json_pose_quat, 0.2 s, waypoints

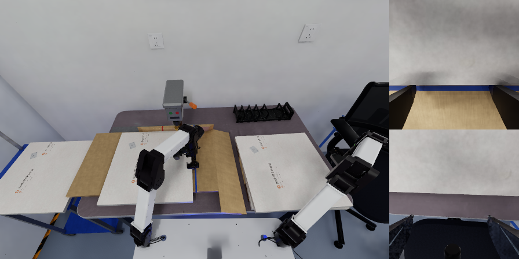R 287 -665 81, -2 -5 -100, 100 7 -2, 88. L 349 79 77, -3 -8 -100, 100 4 -3, 87. Camera -119 55 863, 67 2 -75, 0 -100 -3
{"right": {"position": [0.287, -0.665, 0.081], "rotation": [0.011, 0.683, 0.730, -0.027], "gripper": 0.088}, "left": {"position": [0.349, 0.079, 0.077], "rotation": [0.015, 0.691, 0.722, -0.038], "gripper": 0.087}}

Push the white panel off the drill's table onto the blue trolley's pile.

{"right": {"position": [0.288, -0.665, 0.081], "rotation": [0.007, 0.684, 0.729, -0.024]}, "left": {"position": [0.350, 0.115, 0.078], "rotation": [0.007, 0.687, 0.726, -0.023], "gripper": 0.088}}
